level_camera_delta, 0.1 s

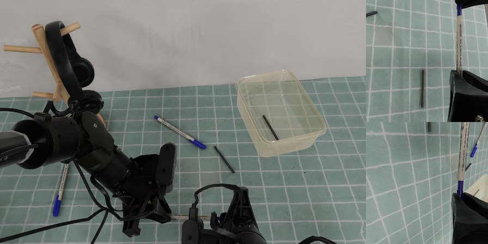R 65 533 179, -3 81 59, 6 -59 81, 6. L -54 537 193, 49 84 -22, -7 -21 -98, 8. Camera 641, -3 80 60, 100 4 0

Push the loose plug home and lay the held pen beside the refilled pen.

R487501501500501500494 L500500500500500500492
